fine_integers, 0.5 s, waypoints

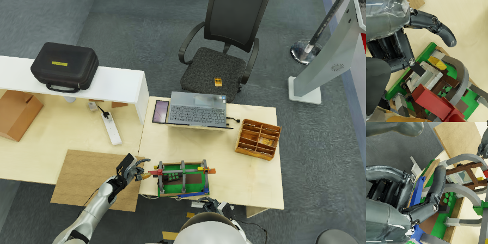R 239 -32 177, 2 99 11, 99 0 -13, 39, tips 26 106 128, 18 150 137, 2 107 74, -19 110 78, -39 109 74. L 405 208 170, -1 -99 -14, -79 -8 61, 87, tips 55 -87 126, 69 -183 122, 28 -105 68, 7 -114 72, -12 -119 68. Camera 74 43 1320, 46 1 -89, 5 -100 1
23919,-3226,17704,-11920,-10274,-11744,3866,2585,10550,12789,1820,15013,13677,201,10713,7396,-1948,10996,7783,-3948,10862,7424,40465,20837,16968,15724,-7741,6659,8676,5534,-8741,12563,6892,-18325,12207,2843,-10523,6760,734,-11431,7208,-1236,-11946,6818

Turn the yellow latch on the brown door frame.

23913,-3213,17681,-11919,-10292,-11731,4036,2593,10586,12771,1818,14946,13666,201,10713,7396,-1948,11000,7766,-3948,10862,7423,40137,19446,14661,15665,-8290,6490,9239,5533,-8787,12553,6874,-18269,12237,2843,-10523,6760,734,-11434,7194,-1236,-11947,6812
